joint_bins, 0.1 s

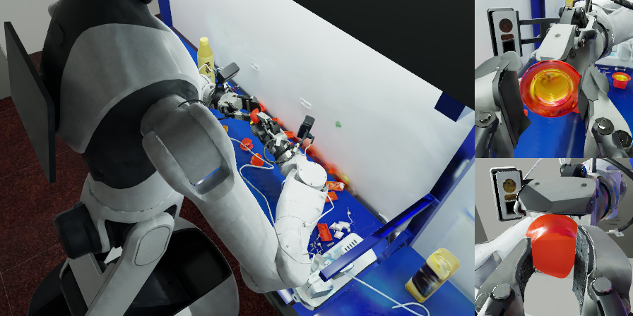R joints -66 -50 42 -88 49 -20 54, 336 -9 196, 9 98 16, -4 17 -98, 28. L joints 61 -44 -25 -95 62 -23 39, 329 13 204, 25 -95 18, -97 -25 0, 36. Camera -170 -635 941, 37 54 -75, 82 -57 0

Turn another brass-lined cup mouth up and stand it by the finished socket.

128 128 128 128 128 128 128 94 127 128 128 128 128 127 128 47
